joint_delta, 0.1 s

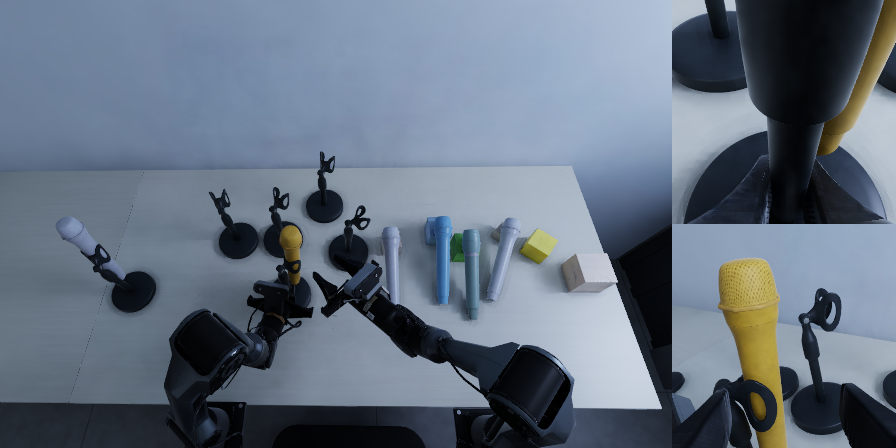R joints 51 101 -39 0 -51 11, 310 49 215, 66 75 -9, 73 -66 -20, 62. L joints -38 113 -19 -27 -56 -1, 321 161 43, 83 -15 -53, -17 -98 0, 16. Camera 4 1 967, 48 4 -87, 2 -100 -3

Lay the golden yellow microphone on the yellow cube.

R513530510492426479501 L498510496506467491484
